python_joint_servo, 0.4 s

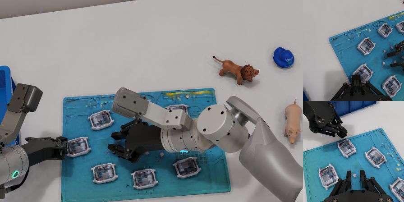R joints 37 7 -52 -50 11 16 35, 506 97 37, 29 73 -62, 93 -37 0, 18. L joints -21 34 28 -74 -37 41 -25, 522 201 37, 49 -50 -72, -47 -84 26, 0. Camera 126 76 911, 47 -7 -88, -14 -99 0
right.servo_j([0.639, 0.116, -0.907, -0.878, 0.196, 0.280, 0.605])
right.gripper.move(0.018)
left.servo_j([-0.358, 0.601, 0.492, -1.283, -0.646, 0.709, -0.431])
left.gripper.move(0.000)

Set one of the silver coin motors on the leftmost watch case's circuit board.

right.servo_j([0.667, 0.094, -0.948, -0.794, 0.214, 0.211, 0.615])
left.servo_j([-0.358, 0.601, 0.492, -1.283, -0.644, 0.709, -0.433])
